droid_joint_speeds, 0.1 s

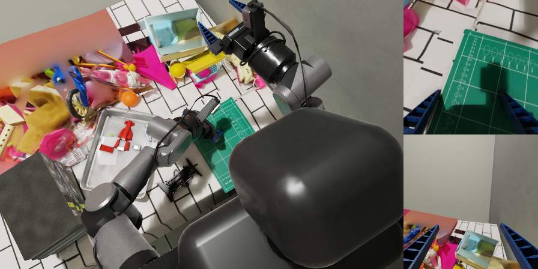R joints -15 -19 -1 -139 168 -58 100, 502 -176 409, 97 21 -9, 21 -98 -1, 101. L joints -53 25 -68 -77 -116 -37 -74, 371 -93 14, 16 -60 -79, -95 -32 5, 99. Camera 97 95 1004, 24 -13 -96, -49 -87 0

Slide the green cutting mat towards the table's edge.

[0.00, 0.00, 0.00, 0.00, 0.00, 0.00, 0.00, 0.00, 0.05, 0.07, -0.02, -0.16, -0.03, -0.02, -0.04, 0.03]
